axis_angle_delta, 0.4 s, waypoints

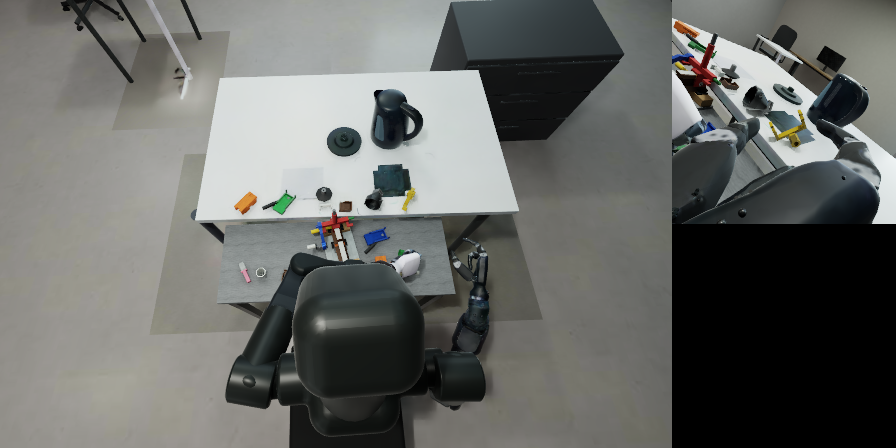R 355 -360 156, 75 66 -2, 57 -64 51, 46, tips -1 94 169, -4 160 182, -10 98 117, -31 99 119, -48 100 120. L 378 -215 -23, 72 7 -69, -13 -96 -23, 10, tips -7 116 156, -7 154 165, 8 110 110, 33 113 109, 41 114 111. Camera 40 24 1092, 40 1 -92, -2 -100 -2

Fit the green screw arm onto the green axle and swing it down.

right position: 0.0 0.0 0.0; gripper: 5.0; thumb: 0.0 0.1 0.0; index: 0.0 0.0 0.0
left position: 10.8 10.1 5.0; rotation: -0.30 0.69 0.66 27.1; gripper: 0.0; thumb: 0.0 -0.1 0.0; index: 0.0 0.0 0.0
